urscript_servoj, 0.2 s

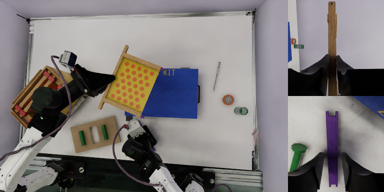R joints 56 81 40 -21 12 21, 183 -84 24, 43 26 -87, 52 -86 0, 35. L joints -26 95 76 16 26 -90, 410 -12 341, 61 -79 -7, 6 -4 100, 14. Camera 327 -194 896, 5 13 -99, 4 -99 -13
servoj([0.9850, 1.4082, 0.6990, -0.3713, 0.2093, 0.3624]) # right
rq_move(167) # right
servoj([-0.4621, 1.6652, 1.3177, 0.2807, 0.4616, -1.5742]) # left
rq_move(220) # left

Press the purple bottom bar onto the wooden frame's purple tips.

servoj([0.9824, 1.4168, 0.6807, -0.3471, 0.2021, 0.3618]) # right
rq_move(168) # right
servoj([-0.4563, 1.6659, 1.3195, 0.2811, 0.4667, -1.5749]) # left
rq_move(255) # left
